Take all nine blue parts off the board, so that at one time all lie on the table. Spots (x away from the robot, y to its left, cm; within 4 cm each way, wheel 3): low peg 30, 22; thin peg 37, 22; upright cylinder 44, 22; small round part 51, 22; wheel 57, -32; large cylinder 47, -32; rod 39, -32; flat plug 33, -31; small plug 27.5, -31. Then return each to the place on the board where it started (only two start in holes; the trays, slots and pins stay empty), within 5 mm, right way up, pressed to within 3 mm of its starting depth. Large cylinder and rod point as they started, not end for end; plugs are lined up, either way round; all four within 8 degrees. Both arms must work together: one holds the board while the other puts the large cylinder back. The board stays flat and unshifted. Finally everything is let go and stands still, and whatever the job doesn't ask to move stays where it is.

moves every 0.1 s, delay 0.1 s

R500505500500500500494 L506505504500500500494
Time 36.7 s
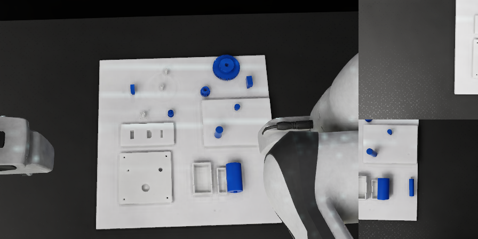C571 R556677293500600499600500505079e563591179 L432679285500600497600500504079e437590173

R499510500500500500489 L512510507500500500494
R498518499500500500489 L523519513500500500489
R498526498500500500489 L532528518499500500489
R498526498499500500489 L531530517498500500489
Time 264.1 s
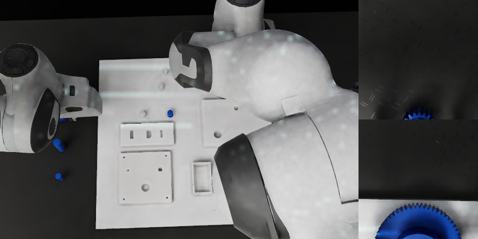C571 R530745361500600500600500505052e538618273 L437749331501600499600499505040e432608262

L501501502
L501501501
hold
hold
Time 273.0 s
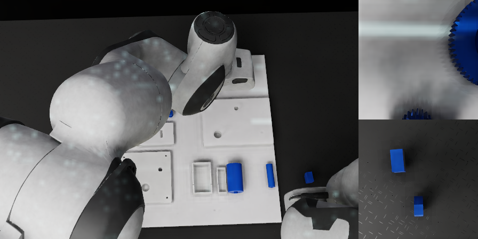C571 R577735280500600500600500503052e566586229 L517748346500600500600500505021e467624268

hold
hold
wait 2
R500505504500499500494 L500500500500500500519
R500511508500499500494 L499500500500500500519
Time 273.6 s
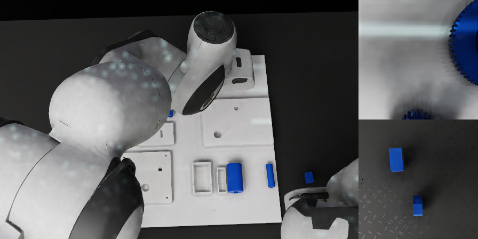C571 R577735280500600500600500503049e566587230 L517748346500600500600500505023e466624268

R499518511500497500489 L499500500500500500515
R497523511499496499489
R499525510498496498489
R503520507
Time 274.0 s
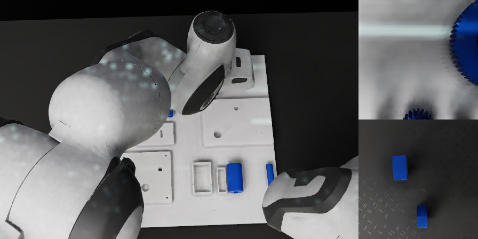C571 R576738282500600502600500505026e561588237 L517748346500600500600500505040e466624268

R506517505
R506512505
R504509505
R503507505
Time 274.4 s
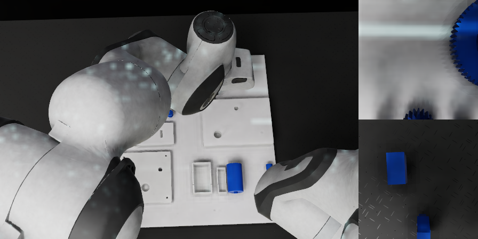C571 R576744283501600499600499507028e561592247 L517748346500600500600500505040e466624268

R503506504
R503505504
R504504503
R504502504
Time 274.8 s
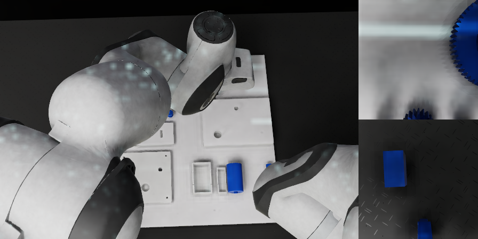C571 R576746283501600499600499507028e562594250 L517748346500600500600500505040e466624268

R504500504
R504500504
R503500504
R503500504
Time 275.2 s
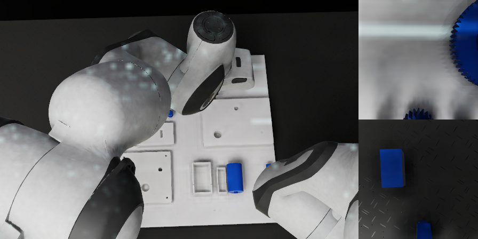C571 R576747283501600499600499507028e563595251 L517748346500600500600500505040e466624268

R503501503
R503502503
R503502502
R502502502
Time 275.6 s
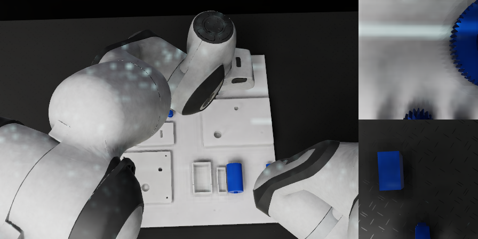C571 R576747283501600499600499507028e564595252 L517748346500600500600500505040e466624268

R502501502
R502500502
R502499503
R503499503
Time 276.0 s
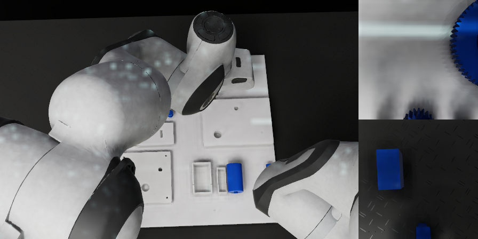C571 R576748283501600499600499507028e565596252 L517748346500600500600500505040e466624268

R503499502
R502499501
hold
hold
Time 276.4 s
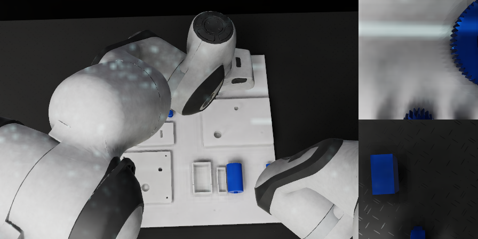C571 R577748284501600500600499506028e565596252 L516748346500600500600500505040e466624268

hold
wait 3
R500500500500499500494
R500500500500499500494
R500500500500499500489
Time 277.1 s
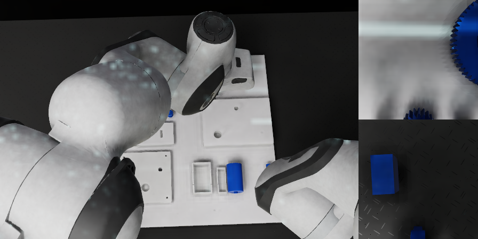C571 R577748284501600500600499507021e565596252 L516748346500600500600500505040e466624268

R500500500500500500491
R500500500500500500490
R500500500500500500495
R500500500500500500495
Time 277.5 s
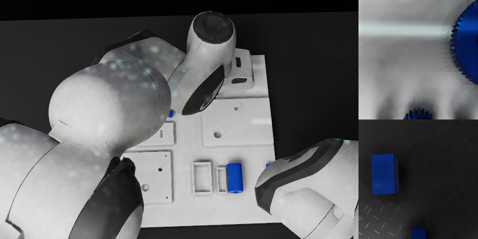C571 R577748284501600500600499507008e565596252 L516748346500600500600500505040e466624268

R500500500500500500495
R500500500500500500504
hold
hold
hold
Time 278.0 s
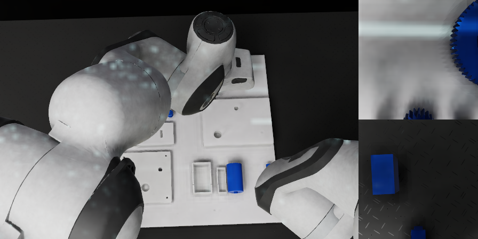C571 R577748284501600500600499507008e565596252 L516748346500600500600500505040e466624268

L500491499
L500483499
R499491500 L492471494
R499483501 L484461489
R493474504 L471463479
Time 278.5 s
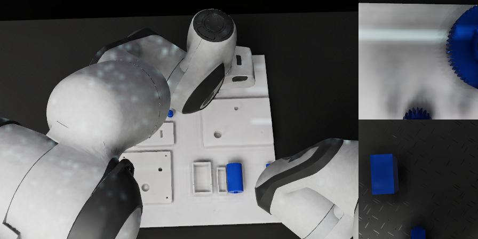C571 R577748284501600500600499507008e565595252 L516745346500600501600500505040e466622267

R484466509 L461468472
R476461511 L457476468
R463465514501501504500 L455484466
R454471513501502505500 L456490465
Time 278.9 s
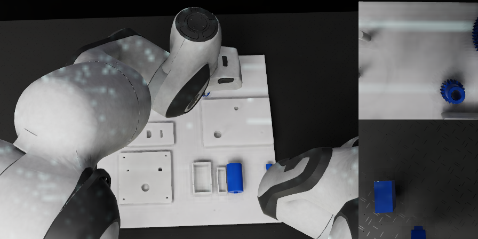C571 R577742289504600500600496508008e558592246 L507737341499600500600501505040e461613262

R450478514500501505500 L457493466
R451485516499501504500 L458494466
R453490519499502503500 L458494467
R454493523499502502500 L458493468
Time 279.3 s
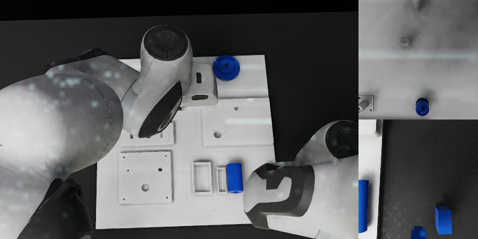C571 R564737294502600502600498508008e556589239 L495737332499600500600501504040e456606257

R465495516498502502500 L470492476
R465497517498502501500 L470492476
R465500518497502501500 L469492476
R460502522497502500500 L464493473
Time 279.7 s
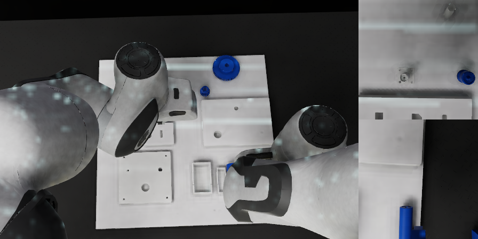C571 R553734300500600503600500508008e553589239 L485737324499600500600501504040e451602253

R468504517497502500500 L471493479
R466505519497502500500 L468492478
R465505520497502499500 L467492477
R460505523497503500500 L462492474
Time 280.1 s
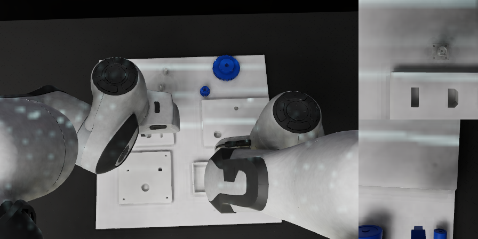C571 R544734306500600503600500508008e549591241 L476737318499600500600501504040e448598249

R468504518497503500500 L470493480
R466504519497503500500 L468492479
R464504520497503500500 L466492478
R459503524497503500500 L462493475
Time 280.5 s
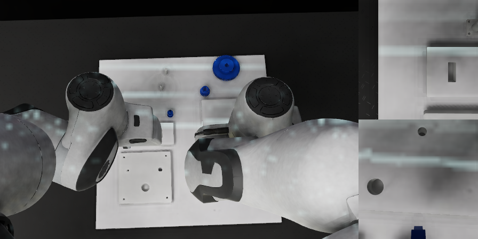C571 R535734312500600503600500508008e545593244 L467737311499600499600501503040e445596246

R467503518497503500500 L470493480
R465503519497503500500 L467493479
R464504521497504500500 L466492478
R459503524497504500500 L461493476
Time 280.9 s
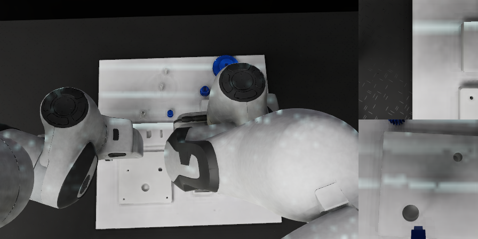C571 R525735318500600502600500508008e540595247 L458737305499600499600501503040e442593242

R467502519497503500500 L469493481
R465502520498503500500 L470493482
R464502521498503500500 L472493482
R459502524498504500500 L470493481
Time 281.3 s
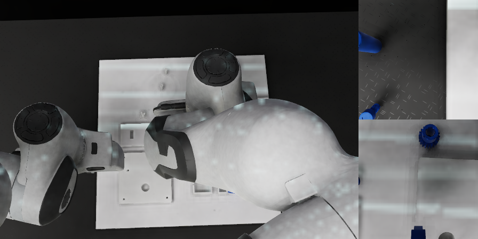C571 R516735324500600502600500508008e536598249 L450737299499600499600501503040e439591238

R467501518497503500500 L476493485
R465502520497503500500 L478493487
R463502522497503500500 L481493489
R459501526498503500500 L481494490
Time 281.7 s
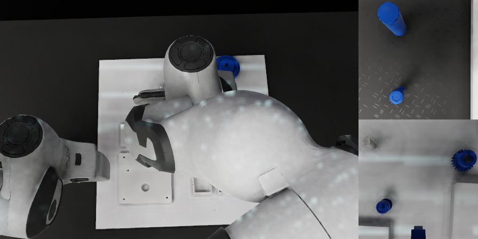C571 R506735329500600502600500507008e531602252 L443736294499600499600501503040e437590236

R467500520498503500500 L485494492
R465500520498503500500 L489494495
R463500521498503499500 L493494498
R458499525498503500500 L496494500
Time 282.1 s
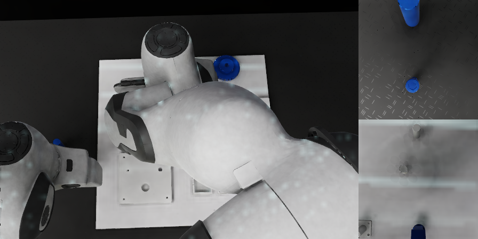C571 R497736335500600502600500507008e527606255 L440736292500600499600501503040e436589234

R454500528498503500500 L496495500
R454501529498503499500 L497495500
R461502525498503499500 L498496499
R468508521498503499500 L499498499
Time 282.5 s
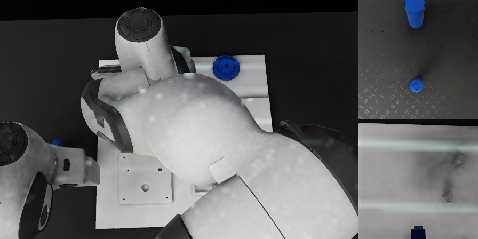C571 R485736342499600501600500506008e522611258 L439735292500600500600500505040e436589233

R475512516499503499500
R482510510
R488510506
R492508503
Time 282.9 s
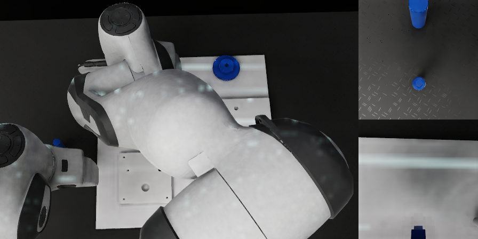C571 R479740346500600501600500506008e518617261 L439735291500600500600500505040e436589232

R493506501
R494505501
R493502501
R493501502
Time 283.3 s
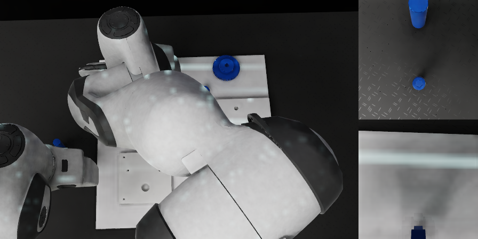C571 R479744346501600500600499506008e517620262 L439735291500600500600500505040e436589232

R493501503
R493501503500503502500
R493501503
R493500503
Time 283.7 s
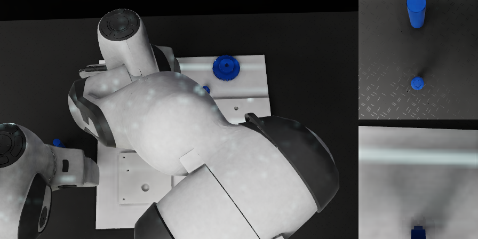C571 R479745346502600500600498506008e517621263 L439735291500600500600500505040e436589232

R493499503
R493498503
R493498503
R493498503
R493498503
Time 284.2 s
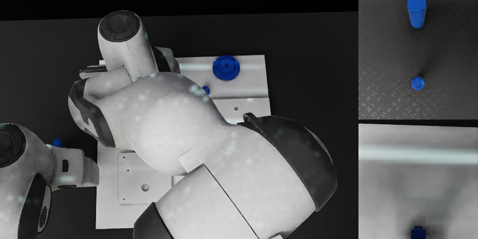C571 R479746346501600500600499505008e516621263 L439735291500600500600500505040e436589232

R494499503
R497499502
R499499501
R500500500
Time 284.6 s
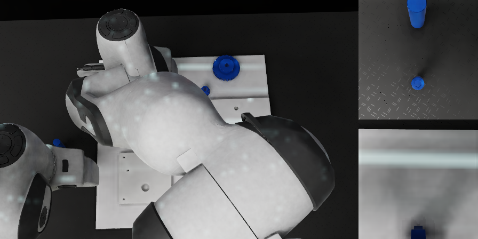C571 R477746347500600500600500504008e516622263 L439735291500600500600500505040e436589232

hold
hold
hold
hold
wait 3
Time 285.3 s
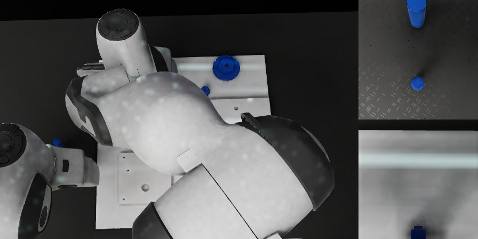C571 R477746347500600500600500503008e516622263 L439735291500600500600500505040e436589232

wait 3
R501500500500499499519 L500504505500500500494
R501500500500499499519 L500509509500500500494
R501500500500499499515 L500516513
L500520513
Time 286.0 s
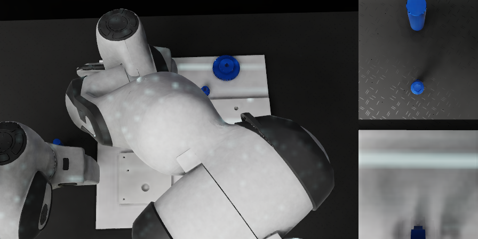C571 R477746347500600500600500503027e516622263 L439736293500600500600500505030e436590234

L500521512
L500520509
L501517507
L501512505
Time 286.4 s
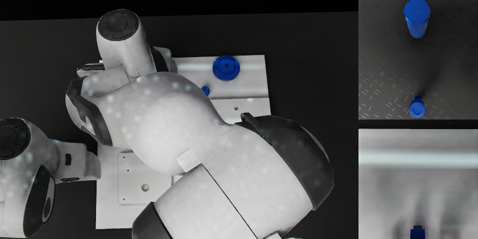C571 R477746347500600500600500503027e516622263 L439741295501600500600499506031e436593242

L500509504
L500506503
L500504502
L500503501
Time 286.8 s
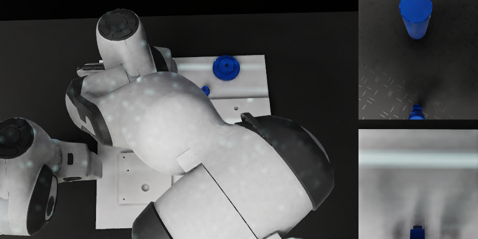C571 R478746347500600500600500503027e516622263 L439744296501600499600499506031e436595246

hold
hold
L500500502
L500501502
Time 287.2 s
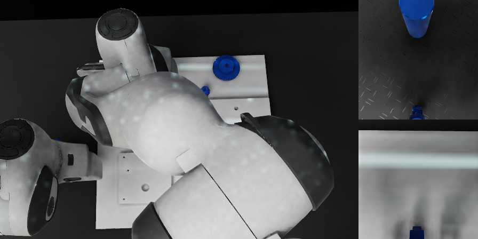C571 R478746347500600500600500504027e516622263 L439745296500600499600500506031e436596247

L501501501
L501503501
L501503500
L501503500
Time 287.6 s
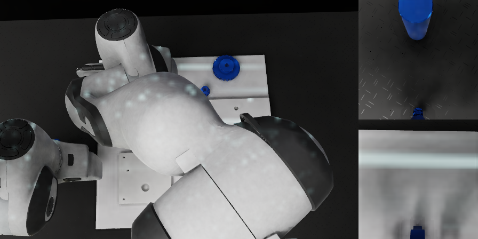C571 R478746347501600500600499504027e516622263 L439745297500600500600500504031e436596247

L501502500
hold
hold
hold
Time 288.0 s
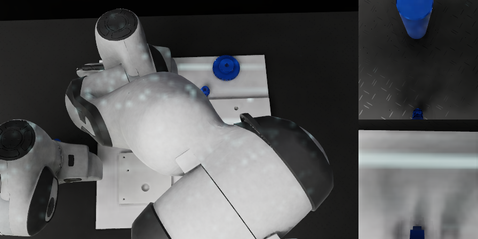C571 R478746347501600500600499504027e516622263 L439746296500600500600500504031e436596248

hold
hold
hold
hold
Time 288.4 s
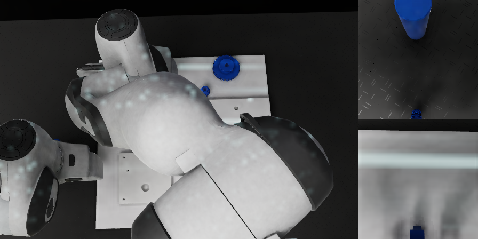C571 R478746347501600500600499504027e516622263 L439746297500600500600500505031e436596248

L500500500500500500494
L500500500500500500494
L500500500500500500489
L500500500500500500490
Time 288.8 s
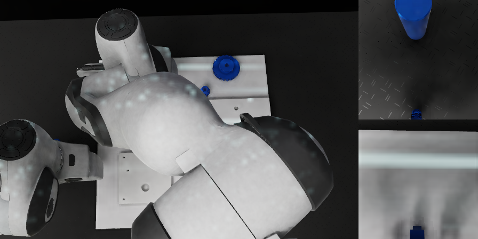C571 R478746347501600500600499504027e516622263 L439746297500600500600500505020e436596248

L500500500500500500489
L500500500500500500494
L500500500500500500495
L500500500500500500495
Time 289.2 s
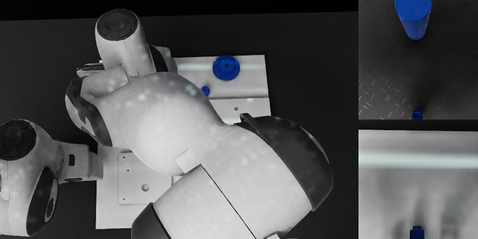C571 R478746347501600500600499504027e516622263 L439746297500600500600500505011e436596248

L500500500500500500504
hold
hold
hold
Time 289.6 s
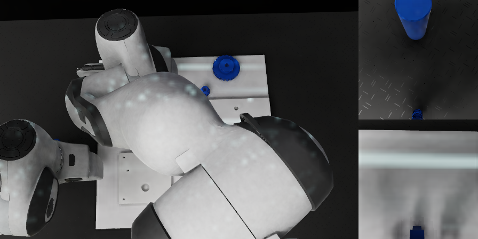C571 R478746347501600500600499504027e516622263 L439746297500600500600500505011e436596248

R500491499
R500482499
R506469495
R512456491
R513457489
R523462479
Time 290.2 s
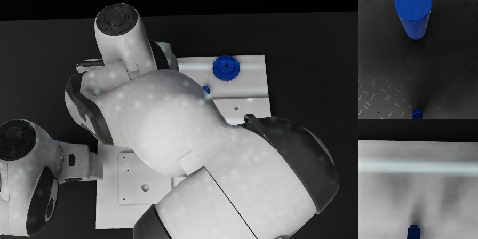C571 R479741348501600501600499505027e517619262 L439746297500600500600500505011e436596248

R532469471
R540475464
R532480470
R532485469500499502500
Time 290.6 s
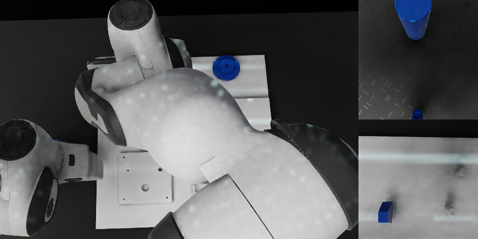C571 R487734344502600499600498504027e521612258 L439746297500600500600500505011e436596248

R534488469
R539492466
R532492472
R534492472502499502500 L501495500
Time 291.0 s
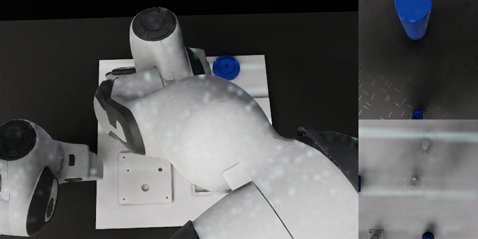C571 R496733337502600499600498505027e526606255 L439746297500600500600500505011e436596248

R535491471502499502500 L502490501
R540492468502499502500 L504485501
R532491473 L503485501
R534491472 L513483502
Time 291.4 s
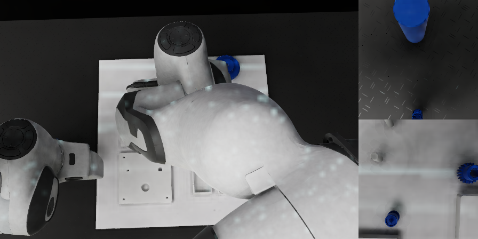C571 R506734331502600499600498506027e530602252 L439746297500600501600500505011e437596248

R535491471502499502500 L522481504
R539491468502498502500 L531480505
R531491473502499502500 L526482504
R533491472502499502500 L531483505
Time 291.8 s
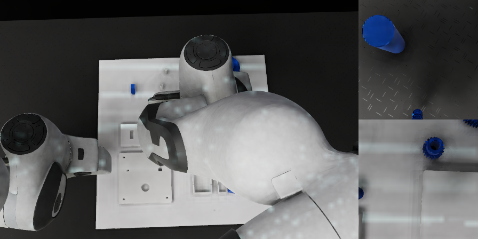C571 R516735326503600499600498507027e534599250 L445744300500600501600500505011e439596247

R534491471502499503500 L534484507
R539492468502499502500 L540485509
R531492473502499502500 L533486507
R532491472502499502500 L535487507
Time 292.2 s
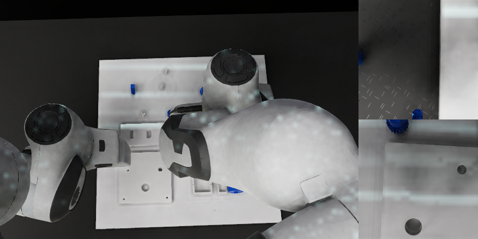C571 R526735320503600498600498508027e539596248 L455742303500600502600500505011e442595246

R533491471502499503500 L536488508
R538492469502499503500 L540489510
R530492474502499502500 L532491508
R532491473502499502500 L534493509
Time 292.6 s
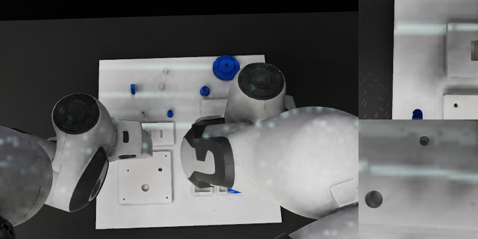C571 R537736314502600498600498510027e543594246 L465739307500600502600500505011e446596245

R532491471503499502500 L536495510
R536492468503499502500 L541496512
R529492473503499503500 L533497509
R530492472502500503500 L535497510
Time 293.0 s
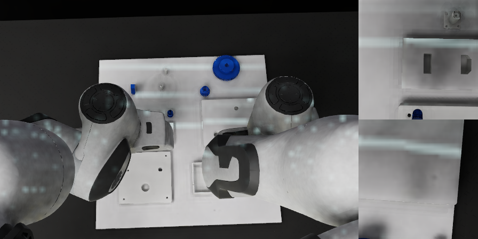C571 R547736308503600498599498511027e547592244 L476737310500600502600499505011e450596246

R532492472503500503500 L537497511
R536493470503500502500 L542496513
R528492475503500502500 L533496510
R526492475503500502500 L536496511
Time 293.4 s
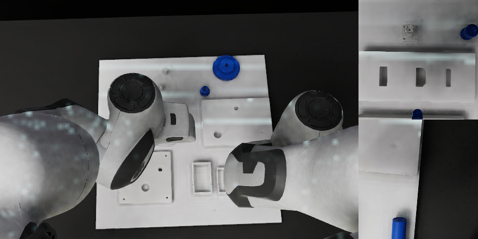C571 R557736302502600498599498511027e552591242 L487737314501600502600499505011e453598247

R524492476503499502500 L537495512
R527493474503499502500 L542494514
R521493478503500502500 L533495511
R518492480503500502500 L536495511
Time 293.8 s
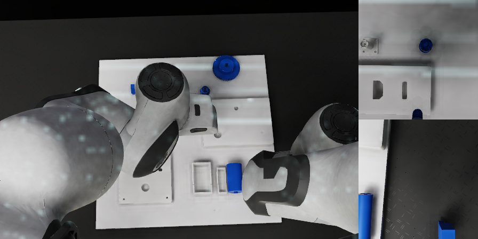C571 R566737297503600498599498512027e555590241 L497736318501600502600499505011e457601249

R514492483503500503500 L537495512
R514492483503500503500 L542494514
R510492486503500502500 L534494511
R506492489504501502500 L536494512
